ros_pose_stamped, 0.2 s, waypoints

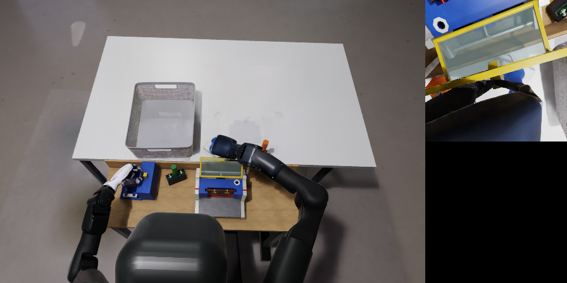R 522 -98 119, 16 -5 -99, 33 94 1, 0, tips -17 104 162, -18 124 174, -22 93 113, -40 97 114, -58 100 109. L 454 222 42, 6 -73 -68, 100 9 -1, 0, tips -11 117 153, -11 146 160, 3 107 105, 22 112 108, 41 115 108. Camera 29 -47 1141, 48 -1 -88, 2 -100 2
right_pose: {position: {x: 0.5221, y: -0.0977, z: 0.1187}, orientation: {x: 0.169, y: 0.982, z: -0.010, w: 0.083}}
right_gripper: {position: 0.0000}
right_thumb: {thumb_x: -0.0168, thumb_y: 0.1037, thumb_z: 0.1621}
right_index: {index_x: -0.0175, index_y: 0.1243, index_z: 0.1736}
right_middle: {middle_x: -0.0218, middle_y: 0.0929, middle_z: 0.1133}
right_ring: {ring_x: -0.0402, ring_y: 0.0972, ring_z: 0.1137}
right_little: {little_x: -0.0579, little_y: 0.0996, little_z: 0.1087}
left_pose: {position: {x: 0.4540, y: 0.2217, z: 0.0423}, orientation: {x: 0.617, y: 0.678, z: -0.273, w: 0.293}}
left_gripper: {position: 0.0000}
left_thumb: {thumb_x: -0.0111, thumb_y: 0.1174, thumb_z: 0.1529}
left_index: {index_x: -0.0114, index_y: 0.1457, index_z: 0.1603}
left_middle: {middle_x: 0.0027, middle_y: 0.1071, middle_z: 0.1051}
left_ring: {ring_x: 0.0224, ring_y: 0.1120, ring_z: 0.1076}
left_little: {little_x: 0.0407, little_y: 0.1147, little_z: 0.1085}

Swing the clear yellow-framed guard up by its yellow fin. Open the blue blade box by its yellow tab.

right_pose: {position: {x: 0.5250, y: -0.0989, z: 0.1150}, orientation: {x: 0.170, y: 0.982, z: -0.015, w: 0.078}}
right_thumb: {thumb_x: -0.0168, thumb_y: 0.1034, thumb_z: 0.1622}
right_index: {index_x: -0.0176, index_y: 0.1247, index_z: 0.1738}
left_pose: {position: {x: 0.4539, y: 0.2151, z: 0.0423}, orientation: {x: 0.620, y: 0.673, z: -0.274, w: 0.295}}
left_thumb: {thumb_x: -0.0111, thumb_y: 0.1173, thumb_z: 0.1529}
left_index: {index_x: -0.0113, index_y: 0.1455, index_z: 0.1602}
